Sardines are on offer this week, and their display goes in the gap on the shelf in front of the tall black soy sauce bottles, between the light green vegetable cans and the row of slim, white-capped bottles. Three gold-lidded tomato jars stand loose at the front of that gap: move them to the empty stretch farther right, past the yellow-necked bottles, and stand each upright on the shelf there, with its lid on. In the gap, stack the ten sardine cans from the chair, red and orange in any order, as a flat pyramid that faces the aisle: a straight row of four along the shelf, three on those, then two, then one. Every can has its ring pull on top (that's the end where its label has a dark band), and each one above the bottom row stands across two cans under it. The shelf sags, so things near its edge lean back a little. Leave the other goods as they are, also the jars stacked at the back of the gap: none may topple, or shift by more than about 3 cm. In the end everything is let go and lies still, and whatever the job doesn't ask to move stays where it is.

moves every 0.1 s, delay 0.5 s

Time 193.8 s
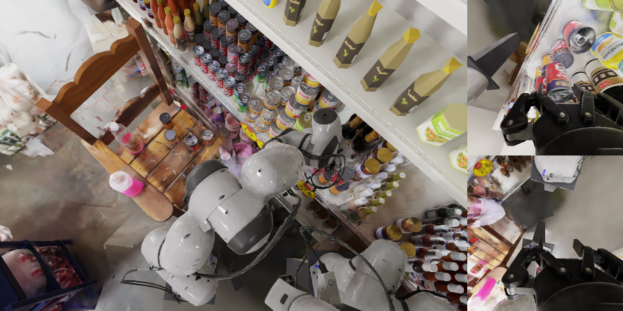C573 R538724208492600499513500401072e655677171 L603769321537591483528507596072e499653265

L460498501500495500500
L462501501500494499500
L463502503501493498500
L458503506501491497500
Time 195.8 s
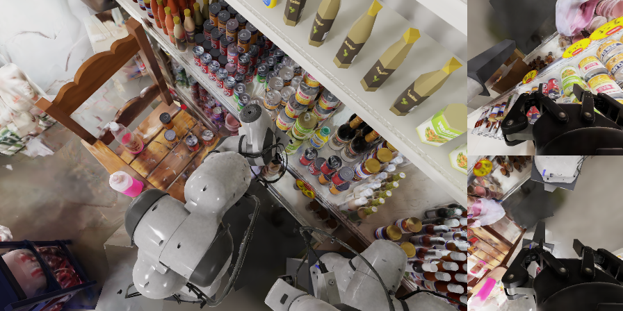C573 R538724208492600499513500401072e655677171 L547765333538592498491506599072e476639249

L468500509503494497500
L466501509503493498500
L465501510503492498500
L460503512503491498500
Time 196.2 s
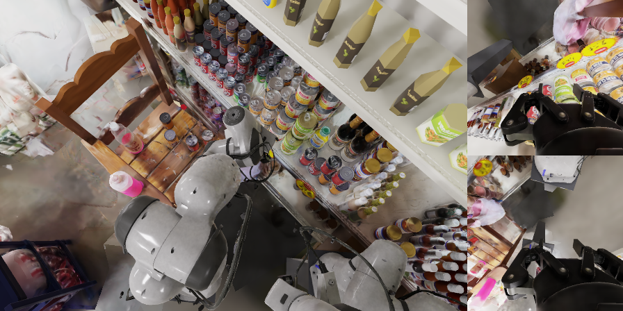C573 R538724208492600499513500401072e655677171 L535766335538592502482505598072e473638246

L468502509503493498500
L466503510503493498500
L465504511503492498500
L459506513503490498500
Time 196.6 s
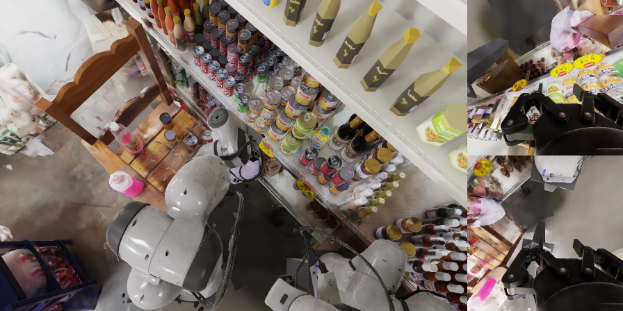C573 R538724208492600499513500401072e655677171 L524767337538592506474505596072e471638245

L468504511503493498500
L467506512503492499500
L465507514503491499500
L460510516503490499500
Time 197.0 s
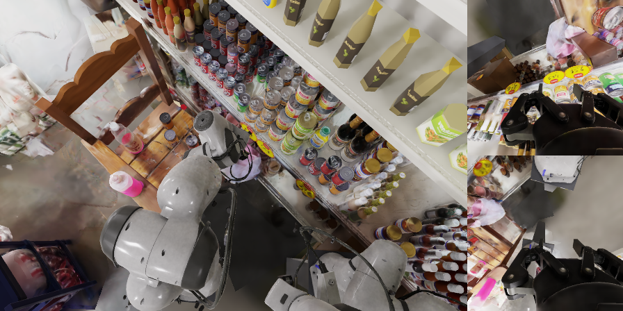C573 R538724208492600499513500401072e655677171 L511770340538592511463504593072e469637244

L467509513502493499500
L466512515502492500500
L464514517502491500500
L459517519503489500500
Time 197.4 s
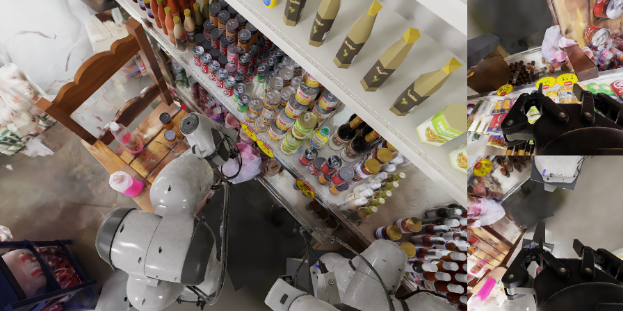C573 R538724208492600499513500401072e655677171 L502771342537592515455504589072e467637245

L467515516503492500500
L466516518502492500500
L464516520502491500500
L458517524503489500500
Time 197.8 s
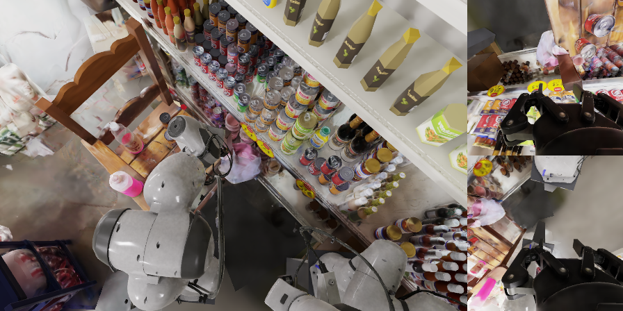C573 R538724208492600499513500401072e655677171 L490774345536591520445503584072e466638247

L466515522503492501500
L464516522503492501500
L462517523502491501500
L457518525503489501500
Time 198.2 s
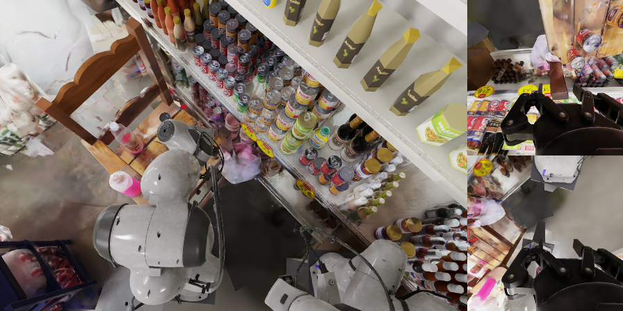C573 R538724208492600499513500401072e655677171 L480777346534591523438503578072e466638250

L464516522502491501500
L463517523502491501500
L461518523502490501500
L455519525503489502500
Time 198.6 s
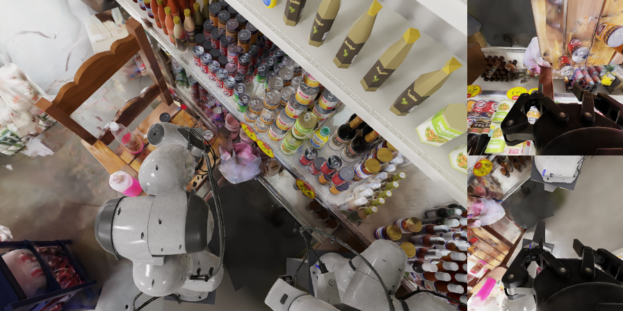C573 R538724208492600499513500401072e655677171 L470781349532591527430503571072e465640255

L462517522503492502500
L461518522503492502500
L459518523502491502500
L454520524502489502500
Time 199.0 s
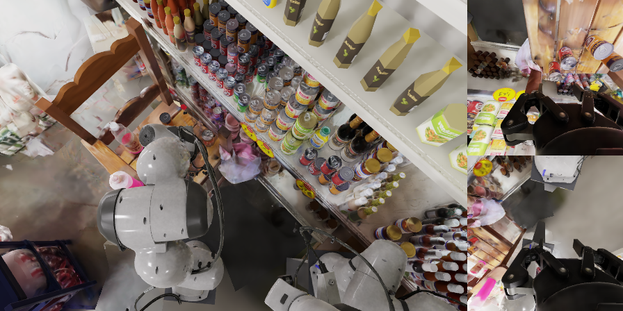C573 R538724208492600499513500401072e655677171 L460785353529591531422503563072e464642260

L462517521502491502500
L461519521502491502500
L460522522502491502500
L457523522503490502500
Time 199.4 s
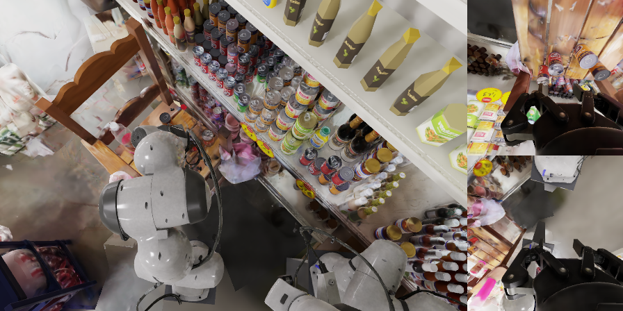C573 R538724208492600499513500401072e655677171 L449789356526590535416503554072e463645267

L463521520503492502500
L472525517502495502500
L481526515502498502500
L487527514
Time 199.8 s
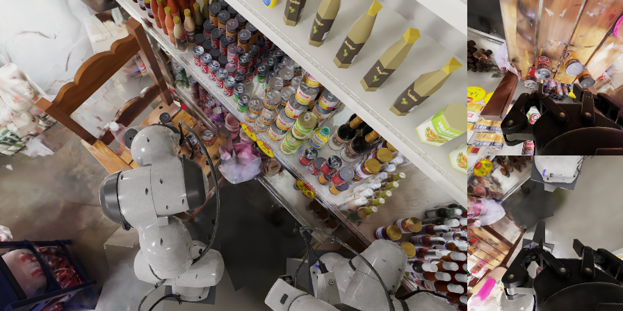C573 R538724208492600499513500401072e655677171 L438793359521590538410503544072e461648273

L490525513502500502500
L491522513
L492518512
L493516512502500501500
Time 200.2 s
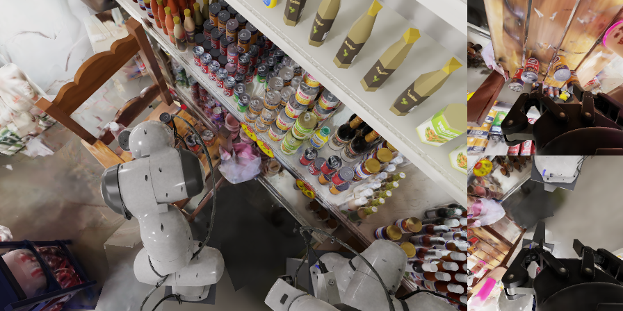C573 R538724208492600499513500401072e655677171 L429799362518590540407503536072e459653279

L494515511
L495514511
L495514511
L495511510
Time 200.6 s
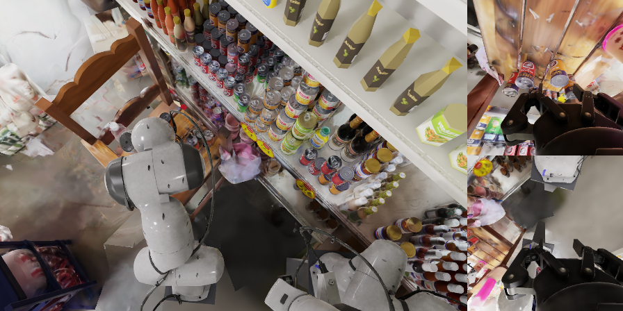C573 R538724208492600499513500401072e655677171 L428804362517590540406502535072e459656284

L496509510503501501500
L497506510503501501500
L498505510503501501500
L498504509
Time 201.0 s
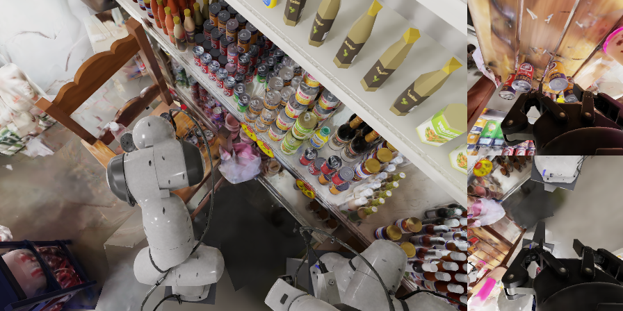C573 R538724208492600499513500401072e655677171 L426807363516590540406502534072e459658286

L497504509
L497504507
L498504505
L499503503
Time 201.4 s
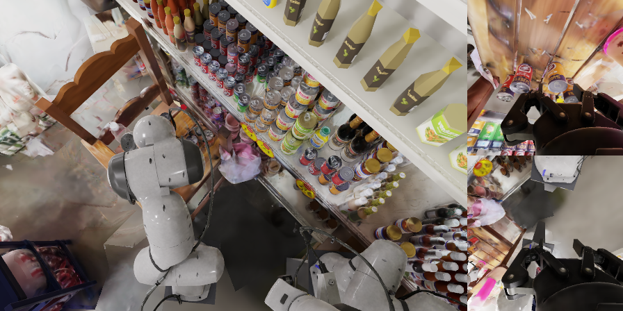C573 R538724208492600499513500401072e655677171 L426808363516590540406502534072e458659287

hold
hold
hold
L500498499
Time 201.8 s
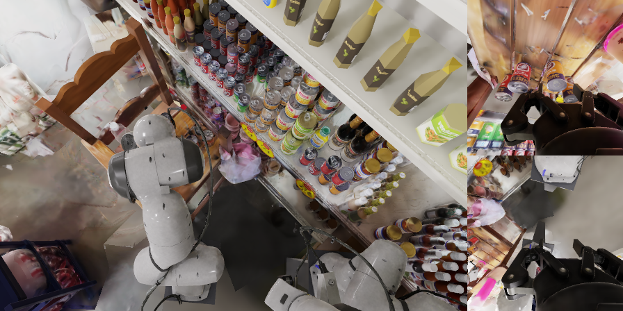C573 R538724208492600499513500401072e655677171 L426809365516590542406500535072e458660288

L500498499
L500498499
L500498499
L501498499
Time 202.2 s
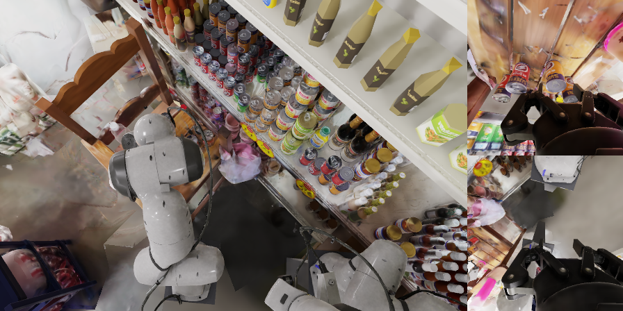C573 R538724208492600499513500401072e655677171 L425810366515590542406500535072e458661289

L501498499
L501498499
L502507503
L504515507
L505524511
L505531514
L503534514
L501533514
L499525511
L498517508
L498510506
L498506504
